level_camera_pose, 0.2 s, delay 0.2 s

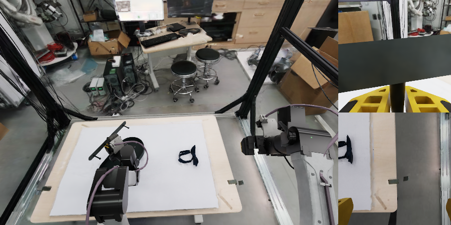R 320 564 329, -2 89 46, 100 2 1, 94. L -322 710 448, -77 3 64, 64 7 77, 11. Camera 894, -2 74 67, 100 3 0
R580641332498589546600502501094 L420677362423503564564507577011

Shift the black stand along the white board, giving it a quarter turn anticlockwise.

L406679352404503529529506595000
